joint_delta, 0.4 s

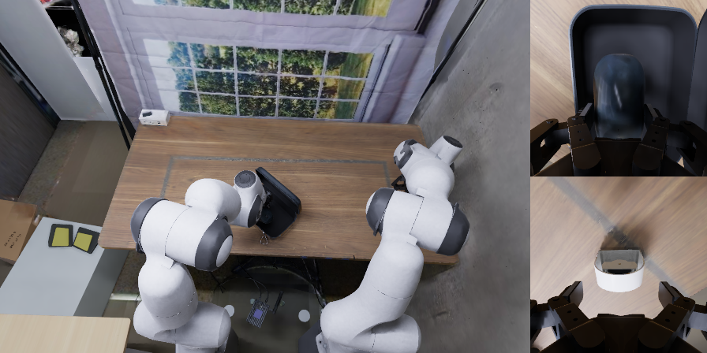R joints -8 26 -24 -108 16 116 -38, 500 -515 123, -18 18 -97, -72 -69 1, 85. L joints -7 10 -16 -147 -11 167 -101, 457 57 77, 14 -15 -98, 69 -69 20, 56. Camera -112 33 1251, 53 1 -85, 3 -100 1

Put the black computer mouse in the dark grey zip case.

R500500500500500500500499 L447592547549545542452460
